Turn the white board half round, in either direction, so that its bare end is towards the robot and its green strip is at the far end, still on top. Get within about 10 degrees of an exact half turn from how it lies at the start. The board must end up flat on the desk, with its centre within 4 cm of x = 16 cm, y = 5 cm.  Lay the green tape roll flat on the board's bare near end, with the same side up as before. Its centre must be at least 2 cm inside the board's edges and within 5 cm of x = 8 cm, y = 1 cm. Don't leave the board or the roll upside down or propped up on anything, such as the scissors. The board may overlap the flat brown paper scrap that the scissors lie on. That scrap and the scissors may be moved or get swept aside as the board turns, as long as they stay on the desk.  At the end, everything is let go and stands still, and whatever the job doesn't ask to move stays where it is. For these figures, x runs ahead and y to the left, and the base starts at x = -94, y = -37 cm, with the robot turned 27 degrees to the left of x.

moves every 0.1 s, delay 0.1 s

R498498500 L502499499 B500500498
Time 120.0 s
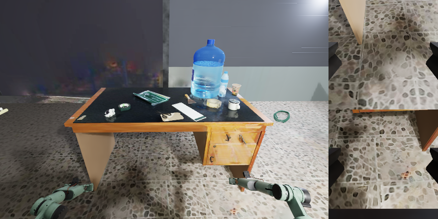C528 R607695408499570571600502499077e612646270 L385699402499565576600501500077e383648260 E500528

R494495500 L502498497499501499500
R486485500502500501500 L511492491498502494500
R479475500 L518486485497503491500
R468463500503499501500 L530478477496505487500e476495491
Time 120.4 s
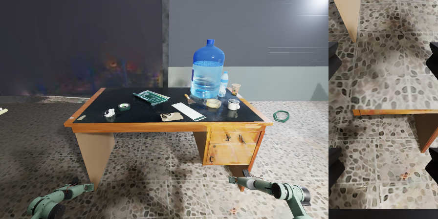C528 R604689408499569572600501500076e609646271 L391696399507567574600491498077e380647258 E500528

R460453500504498501500 L537473471494506483500e474494490
R455447500505498501500 L541470466493507481500
R454445500505498501500 L544468466494507480500
R454444500505498502500 L544468466494507479500
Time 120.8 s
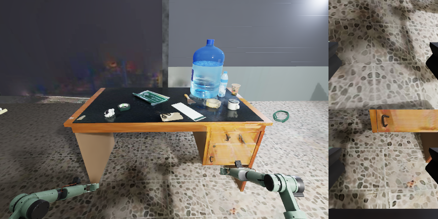C528 R586668408497564577600500503076e599646274 L409682385533567566593463491077e372645255 E500528

R454444500505498502500 L544468465493507479500
R453444500505498501500 L544468466493507480500
R453443500505498501500e481491525 L545468466493507480500
R453443500505498501500e485489530 L544467466493506479500
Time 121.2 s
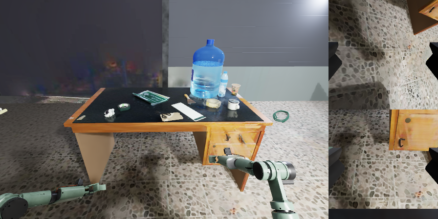C528 R566645408494559580600501506076e588643282 L429667370560559555575435488077e369644252 E500528

R455444500505497501500 L543467466494506480500
R455443500505498501500 L544468466494507480500
R454442500505498501500 L545468466494507479500
R454443499505498501500e483477538 L544468466494507479500
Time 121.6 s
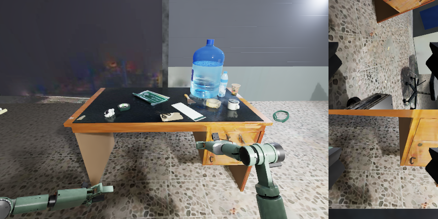C528 R550621408493553584600499509076e579636295 L448652356581541543549414489077e372645247 E500528

R454442499505498501500e488473543 L545467466493507479500
R454442500505497500500 L545467466493507479500
R454442499505497501500 L544467466494507480500e512500484
R459449498504497501500e480468531 L539471470494506482500e507499485
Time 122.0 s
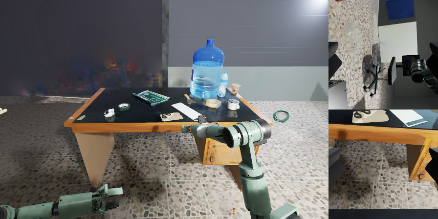C528 R531598408490547588599498512076e571625309 L467637341594516531519402495077e379646241 E500528

R462454498504498502500e487468531 L535475473495505484500
R473467499503498501500 L524483481497503489500
R482479499 L515490488497502493500e494498495
R490490499 L507496494499502497500e483497501
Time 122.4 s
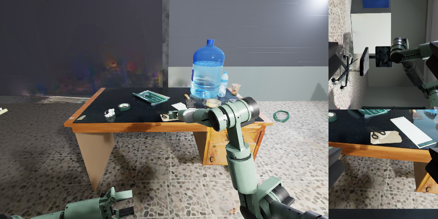C528 R520584408488544589599498514076e565614318 L478628333597499526500400500077e383646237 E500528

R494495499e506495509 L501501497
R496499499e508497508 L500502499
R497498499 L500502499
R497499498 L500502500
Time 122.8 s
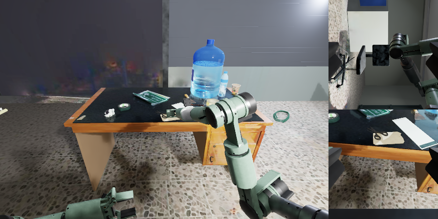C528 R519583408488544589599499514076e565612320 L479628332597499525499400500077e380645238 E500528

R497499498 L500502500
R497499499 L500502499e494499499
R497499499 L499502499e494499499
R496499499 L499502500
R496499499 L500502500
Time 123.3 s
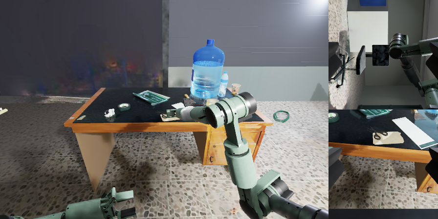C528 R519583408488544589599499514076e566612321 L479627332597499525499400500077e379645238 E500528

R497499498 L500502499
R497499498 L500502499
R497500499 L500502500
R497499499 L499502500
R497499499 L500502499
R496499499 L500502499 B505499500
R496499498 L500502500 B510497500
R497499498 L500502500 B514496500
R497499499 L499502499 B518495500
R497499499 L499502499 B519494500
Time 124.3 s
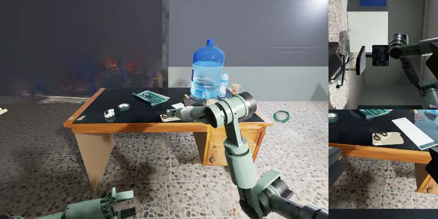C528 R519583409488544589599499514076e566612322 L479627333597499525499400500077e379645239 E500528

R497499499 L500502500 B519494500
R496499498 L500502500 B519494500
R497499498 L500502499 B519494500
R497500499 L500502499 B519494500
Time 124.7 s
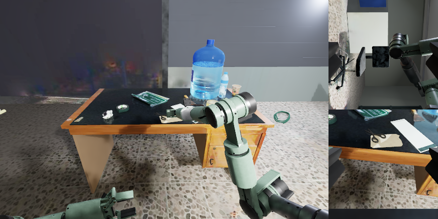C527 R520583409488544589599499515076e567613321 L480628332597499525499400500077e380645238 E500528

R497500499 L500502500 B519494500
R497499499 L500502500 B519494500
R497499499 L499502499 B519495500
R496499498 L499502499 B519495500
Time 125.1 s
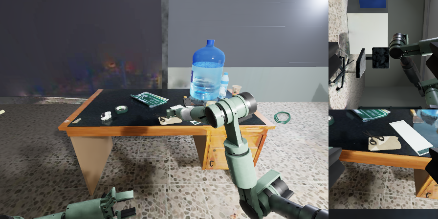C527 R521581411490544589599499512076e566611322 L480626335597499523499400500077e378643243 E500528

R497500499 L500502499 B519495500
L500502500 B519494500
B519494500
B519494500
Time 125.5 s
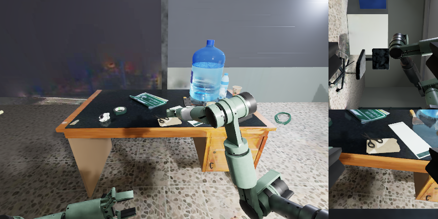C527 R522582409488544589599499514076e568612322 L481627333597499524499400500077e380644240 E500528

L500502499 B519494500
L500502499 B519494500
B519494500
B520494500
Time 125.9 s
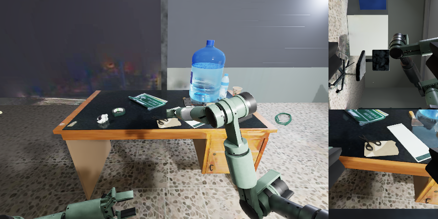C527 R519582408488544589599499514076e565612321 L479627332597499525499400500077e379644238 E500528

B520494500
B520494500
B519494500
B519494500
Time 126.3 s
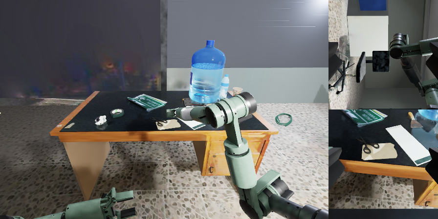C527 R519583409488544589599499514076e566613321 L479628332597499525499400500077e379645238 E500528

B519495500
B519495500
B519495500
B519494500
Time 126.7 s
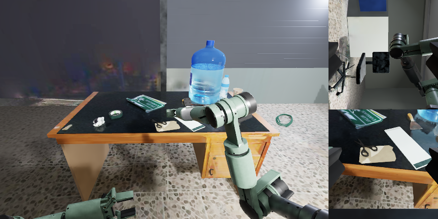C528 R518585407489544589599499513076e564615319 L477630331597499524499400500077e376647238 E500528

B519494500
B519494500
B519494500
B519494500
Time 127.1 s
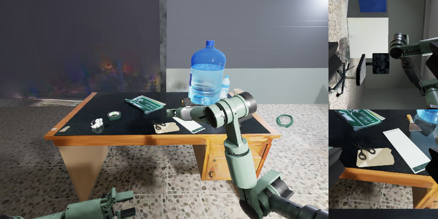C527 R520584411488544589599499513076e566613324 L479629335597499524499400500077e379646242 E500528

B519494500
B519494500
B519494500
B519494500
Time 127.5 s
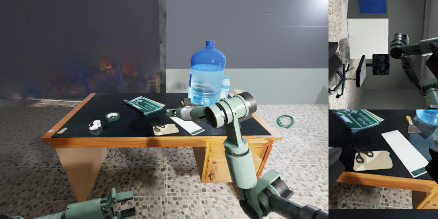C527 R520583408488544589599499514076e566612320 L479628332597499524499400500077e379645238 E500528

B519494500
B519495500
B519495500
B519495500
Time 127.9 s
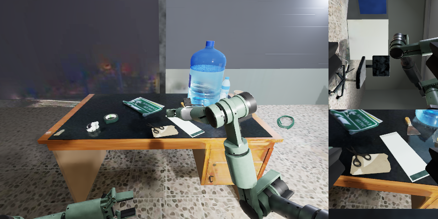C528 R519587406488544589599499514076e565616318 L479631330597499524499400500077e378649236 E500528

B519494500
B519494500
B519494500
B519494500
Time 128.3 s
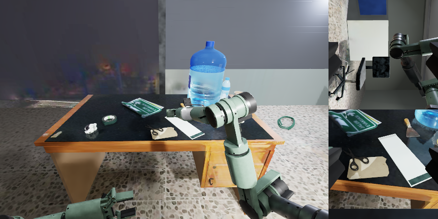C528 R521582413488544589599499513076e567612325 L480627337597499524499400500077e379644243 E500528

B519494500
B519494500
B520494500
B520494500
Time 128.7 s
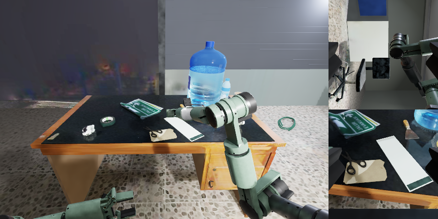C528 R522586408489544589599499513076e568616320 L481631332597499523499400500077e380649239 E500528

B520494500
B519494500
B519494500
B519495500
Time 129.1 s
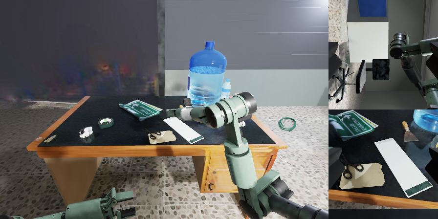C527 R520581408487544589599499515076e566610321 L480626332597499525499400500077e380643237 E500528

B519495500
B519495500
B519494500
B519494500
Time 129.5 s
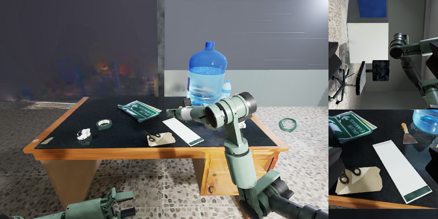C527 R519586406488544589599499513076e565615318 L478631330597499524499400500077e377648237 E500528

B519494500
B519494500
B519494500
B519494500
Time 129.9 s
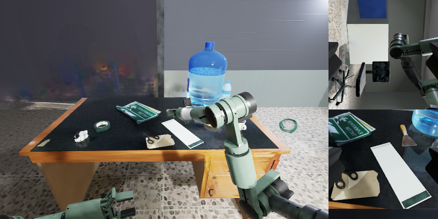C527 R520584408487544589599499515076e567613321 L480629331597499525499400500077e381646237 E500528

B519494500
B519494500
B519494500
B519494500
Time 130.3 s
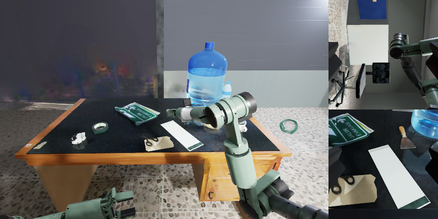C528 R519585408489544589599499513076e564614320 L478629332597499524499400500077e377647238 E500528

B519495500
B519495500
B519495500
B519494500
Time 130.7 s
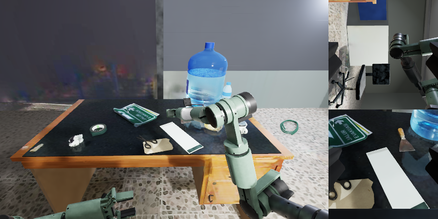C527 R519584409488544589599499514076e566613321 L479629332597499525499400500077e379646238 E500528

B519494500
B519494500
B519494500
B519494500
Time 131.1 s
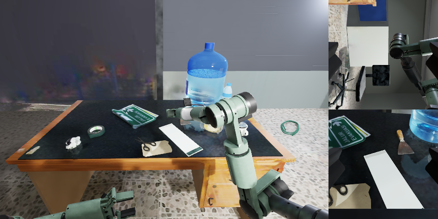C527 R521583408487544589599499515076e568613321 L481628331597499525499400500077e382646236 E500528

B519494500
B519494500
B519494500
B519494500
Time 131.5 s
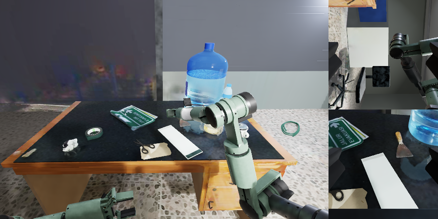C527 R519582408488544589599499514076e565612320 L478627332597499524499400500077e378645238 E500528

B519494500
B519495500
B519495500
B519495500
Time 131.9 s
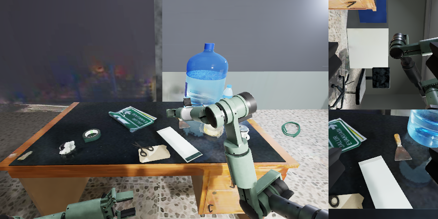C528 R516580409487544589599499514076e562609322 L476625333597499525499400500077e376642238 E500528

B519494500
B519494500
B520494500
B520494500
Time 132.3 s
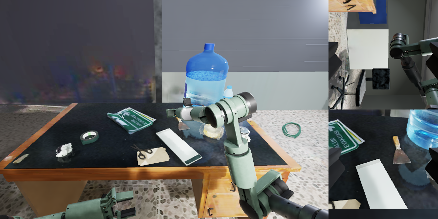C528 R521583408489544589599499513076e566613320 L480628332597499524499400500077e379645238 E500528

B519494500
B519494500
B519494500
B519494500
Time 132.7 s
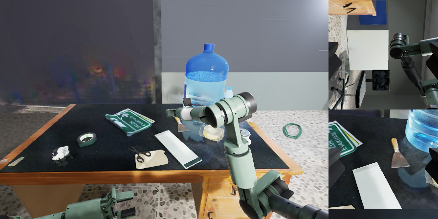C528 R519585408489544589599499513076e565614320 L478630332597499523499400500077e377647239 E500528

B519494500
B519494500
B519494500
B519495500
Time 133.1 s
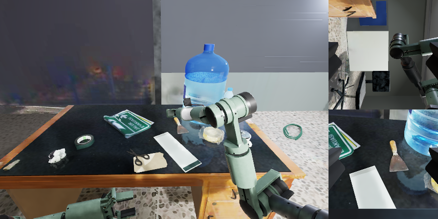C528 R521584407489544589599499513076e566614319 L480629331597499523499400500077e378646238 E500528

B519495500
B519495500
B519494500
B519494500
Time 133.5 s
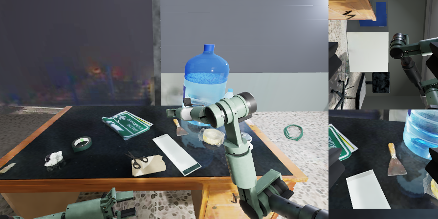C528 R517584409488544589599499514076e563614321 L477629333597499524499400500077e376646239 E500528

B519494500
B519494500
B514495500
B510497500
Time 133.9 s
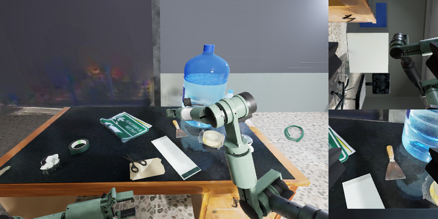C527 R520581406488544589599499514076e566611318 L479626330597499525499400500077e379643235 E500528

B505498500
hold
hold
hold
